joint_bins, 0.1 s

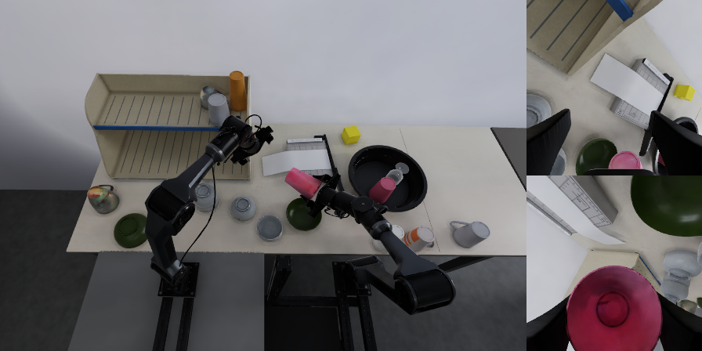R joints 14 62 -26 73 22 64, 264 -154 197, 67 49 -56, -73 54 -42, 74. L joints -33 104 -101 3 64 -72, 378 35 267, 40 -23 -89, 50 -75 43, 86. Camera -181 33 1017, 52 -2 -86, -1 -100 2

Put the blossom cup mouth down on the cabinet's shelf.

128 128 128 128 128 128 84 127 129 129 116 128 125 216
